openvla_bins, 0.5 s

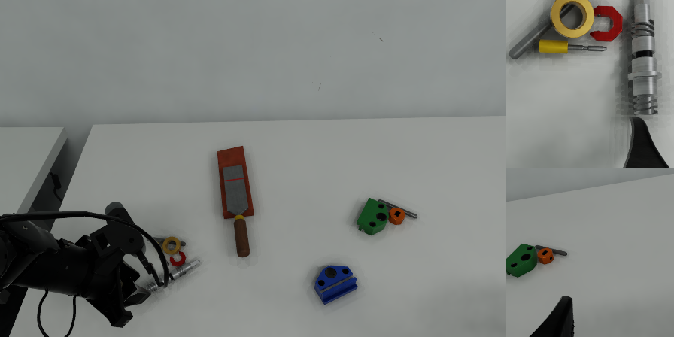R 360 165 401, 9 -48 87, 99 15 -2, 100. L -174 176 570, 38 42 82, 58 58 -57, 30. Camera 580, -5 -67 -74

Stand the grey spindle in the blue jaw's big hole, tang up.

128 128 128 128 128 128 255 135 131 143 128 128 128 77
